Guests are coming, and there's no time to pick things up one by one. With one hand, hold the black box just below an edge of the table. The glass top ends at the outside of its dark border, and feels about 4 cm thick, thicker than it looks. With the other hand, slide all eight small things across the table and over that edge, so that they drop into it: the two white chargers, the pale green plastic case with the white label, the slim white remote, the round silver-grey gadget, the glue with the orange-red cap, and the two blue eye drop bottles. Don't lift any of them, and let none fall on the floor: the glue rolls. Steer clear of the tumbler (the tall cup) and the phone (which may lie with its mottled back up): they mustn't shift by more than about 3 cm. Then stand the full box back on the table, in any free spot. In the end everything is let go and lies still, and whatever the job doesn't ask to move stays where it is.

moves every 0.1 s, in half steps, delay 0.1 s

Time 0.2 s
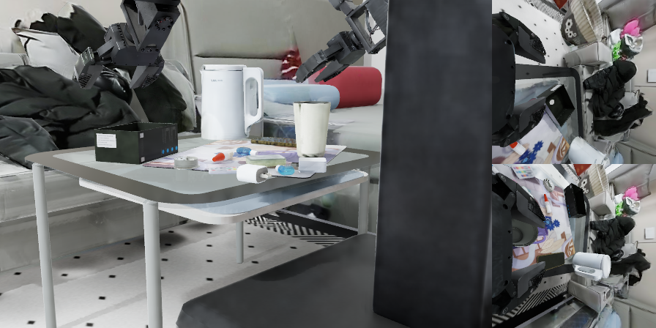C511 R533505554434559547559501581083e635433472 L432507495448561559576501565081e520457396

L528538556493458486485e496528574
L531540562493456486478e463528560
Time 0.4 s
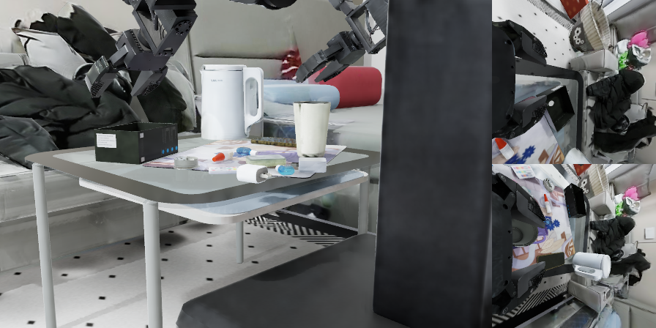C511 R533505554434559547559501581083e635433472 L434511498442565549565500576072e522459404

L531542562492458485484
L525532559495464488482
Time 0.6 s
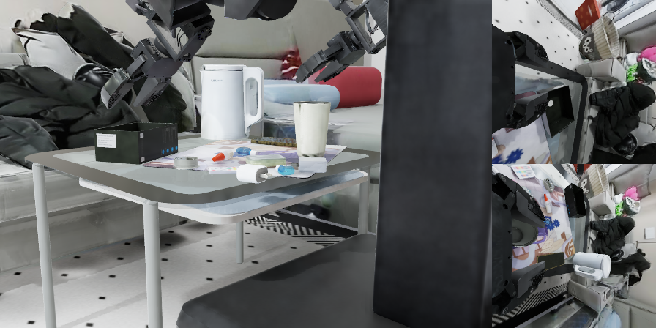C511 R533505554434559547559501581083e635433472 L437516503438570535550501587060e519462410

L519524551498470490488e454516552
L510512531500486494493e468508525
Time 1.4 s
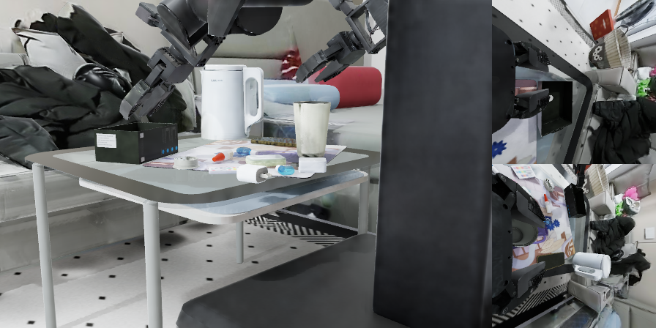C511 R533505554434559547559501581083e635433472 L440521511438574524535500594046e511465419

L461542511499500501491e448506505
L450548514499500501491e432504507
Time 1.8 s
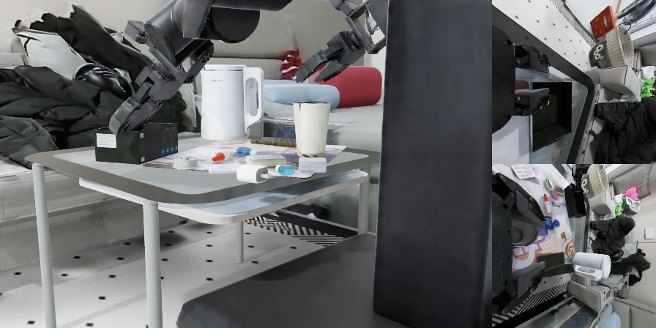C511 R533505554434559547559501581083e635433472 L433529512438575523536501593040e503466420

L473532516503500500490
L468536512500500500486e447498509
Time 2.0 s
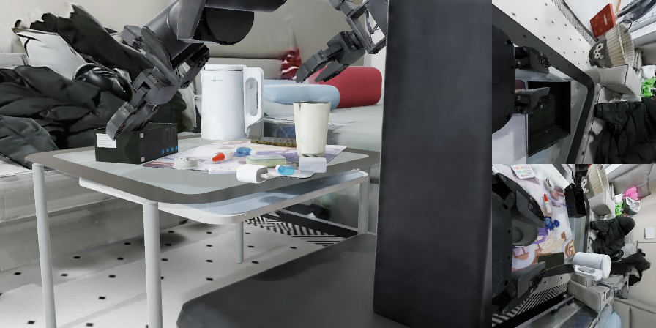C511 R533505554434559547559501581083e635433472 L431531514438574524536500593036e501466421

L467530511500498500490e439496505
L478516507500500503472
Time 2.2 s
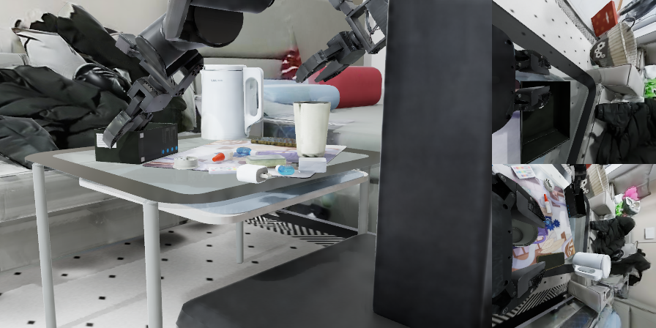C511 R533505554434559547559501581083e635433472 L427536515438575524535500593027e496466422

L496502507500502503475
L503500503500502500484
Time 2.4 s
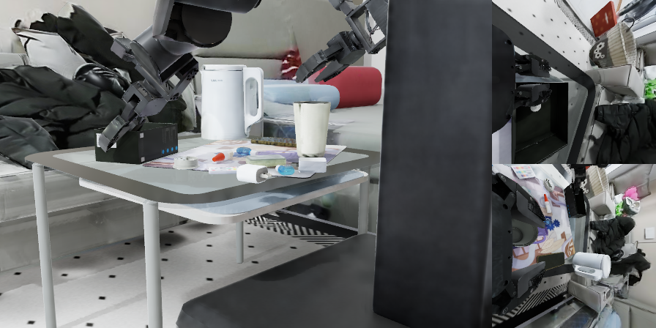C511 R533505554434559547559501581083e635433472 L425537515437574524535500594017e492465423

hold
hold
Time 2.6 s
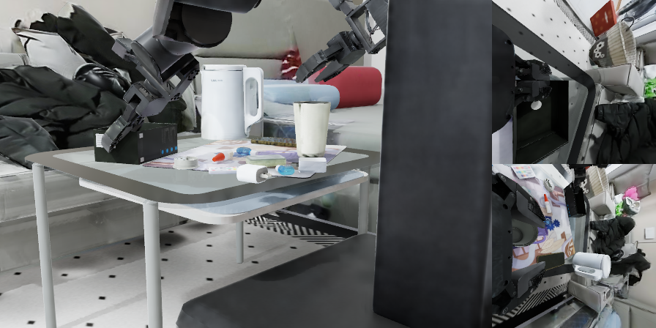C511 R533505554434559547559501581083e635433472 L426537516437574524536500593002e492465423

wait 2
L501476499
L505452497
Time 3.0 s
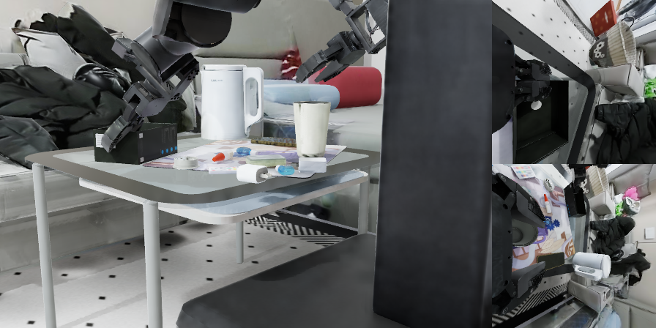C511 R533505554434559547559501581083e635433472 L426536516438574524536500593002e492465422

L509442490
L519448479e483494461
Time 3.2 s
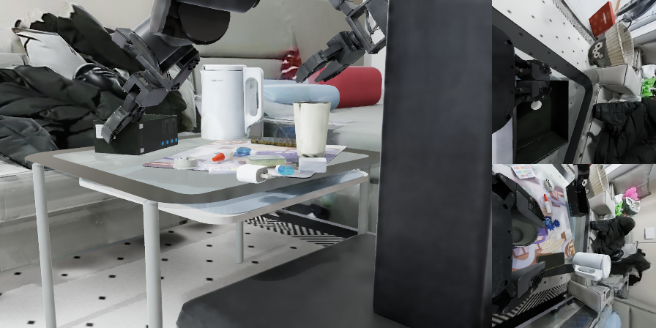C511 R533505554434559547559501581083e635433472 L426530516438574524536500593002e492465421

L515472484e481494470
L505492497
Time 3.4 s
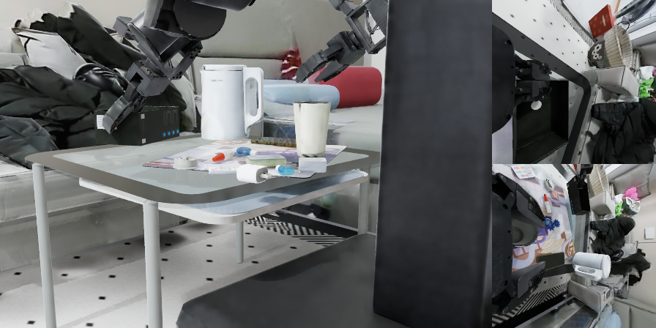C511 R533505554434559547559501581083e635433472 L428526513438574524536500593002e491465418

L504500501
hold
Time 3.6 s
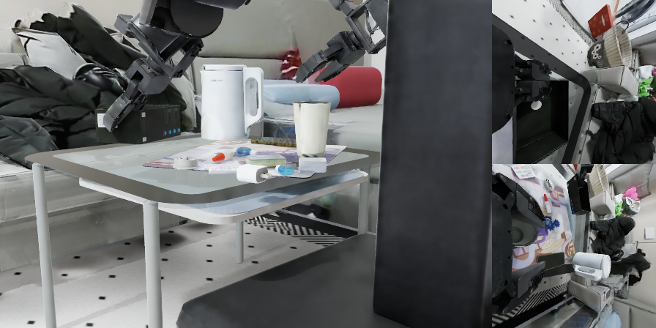C511 R533505554434559547559501581083e635433472 L428525513438574524536500593002e490464417

hold
L508500494
L516500488
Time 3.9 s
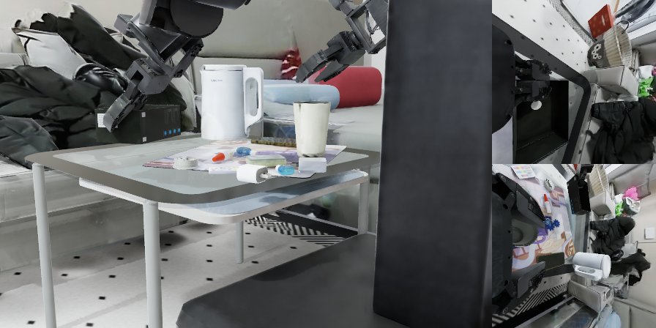C511 R533505554434559547559501581083e635433472 L428525513438574524536500593002e490464416

Re523494534 L532500473500504500499
Re531492546 L543500461500506500499e502488443
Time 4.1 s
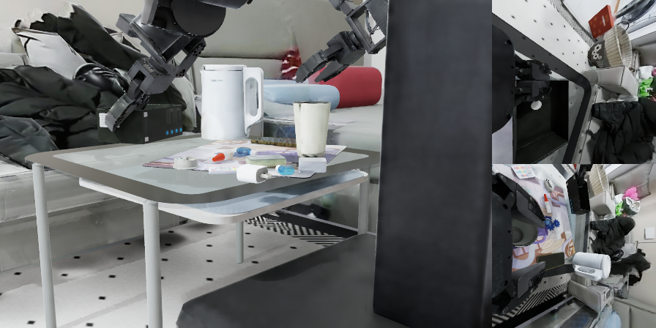C511 R533504554435559548560501580083e636433474 L430525511438574525537500593002e491464414

L566502438500510500499e512480417
R500502497 L586502424500512500499
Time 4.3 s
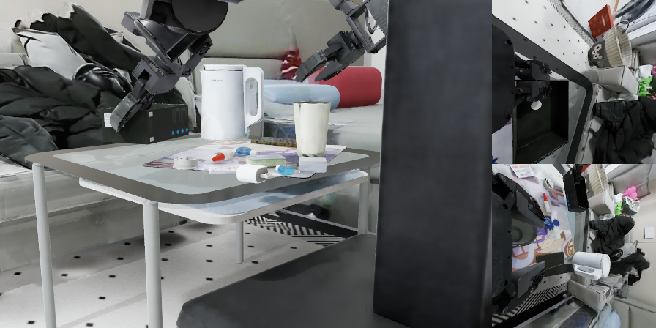C511 R532504554434559548559501580083e638432478 L435525507438574526539500592002e492463408

Re517494526 L600506415499514499499
Re519492533 L601504413499514499499
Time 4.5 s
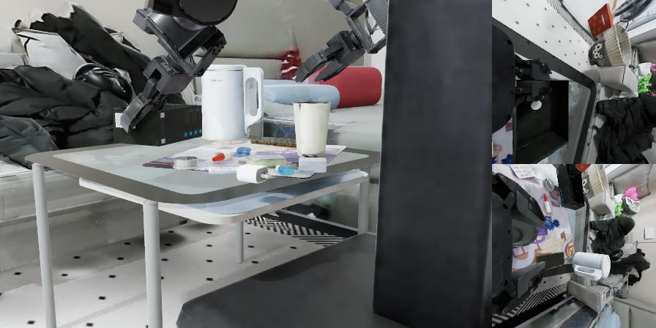C511 R532504554434559548559501580083e639432479 L443524499439574529543500590002e494460398

L601504410499514499499
R501502496 L604504410499514499499
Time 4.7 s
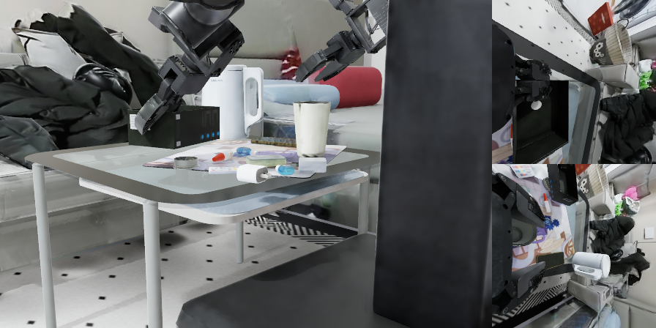C511 R532504554434559548559501581083e641432482 L453524491440574532548500588002e497455387

L604504410499512499499e539432414
Re510496519 L604502410500512497499e538428421
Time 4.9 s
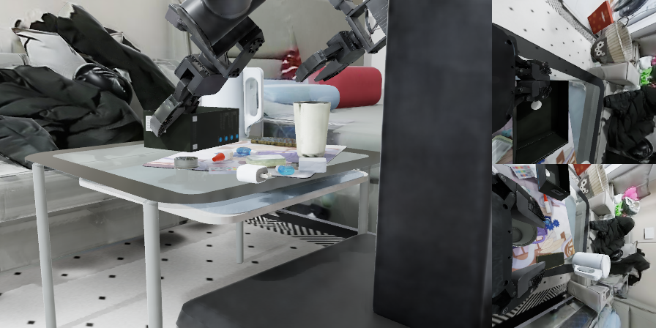C511 R532504554434559548559501581083e641431482 L462524482442573535552500586002e499448378

R490502491499498499500e509502526 L602502409498514496499
R478502483497496497500 L601502407497514497499
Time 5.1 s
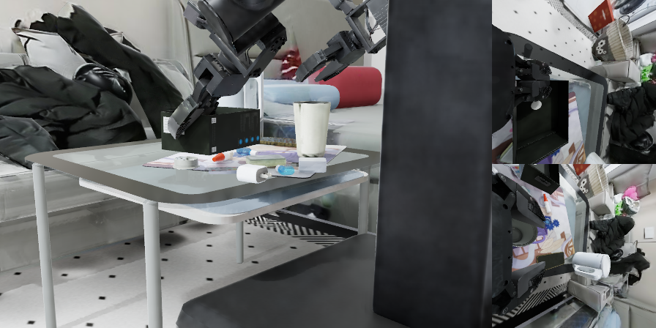C511 R532505554435559547559501580083e642431484 L472524473444573538556500583002e503441371

R451498465494490495492 L601502410499514499499
R429496451492486491492 L604504410500514497499
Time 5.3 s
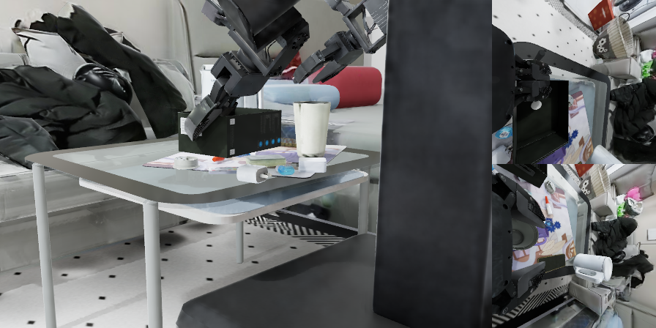C511 R530506551435561545558501582082e641433486 L481524465445573540560500580002e503434365

R403490435490482491485 L603504407497514497499e526434464
R388488425488480489488 L603502407497514497499e529438470
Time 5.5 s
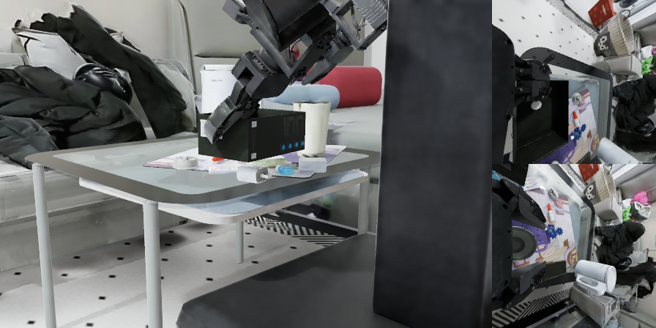C511 R523506545436566539553502585076e637439489 L490524456448573543564500577002e505427361

R380486421488480489483 L601504410497512497499
R379486422488478489488 L595506416499512499499
